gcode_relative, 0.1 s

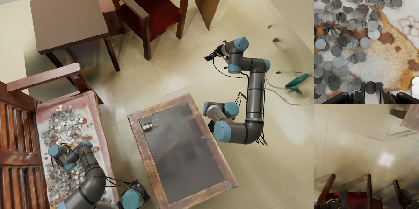R 373 -540 438, 50 -3 -86, 2 100 -3, 87. L 551 654 44, 7 0 -100, 100 -5 7, 23. Camera 6 259 1505, 28 -24 -93, -64 -76 0

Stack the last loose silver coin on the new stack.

T1 G91 G1 X0.0 Y0.0 Z0.0 A0.0 B0.0 C0.0 S87.4
T2 G91 G1 X4.4 Y-33.3 Z5.2 A-0.2 B0.1 C-0.7 S0.0
